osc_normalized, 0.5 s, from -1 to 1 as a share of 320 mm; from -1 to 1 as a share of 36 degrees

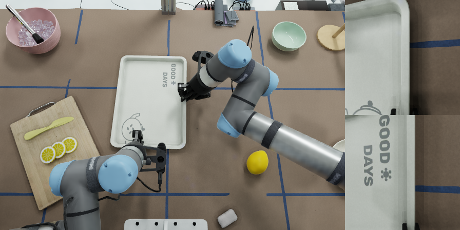R 542 -69 23, -1 39 -92, -3 -92 -39, 12. L 359 89 22, 39 -3 -92, -92 3 -39, 25. Camera 194 -16 794, 34 -1 -94, 0 -100 1

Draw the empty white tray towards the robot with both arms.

[0.001, 0.001, 0.001, 0.000, 0.000, 0.000, 1.00, -0.069, 0.008, 0.165, -0.004, -0.002, 0.001, -0.48]
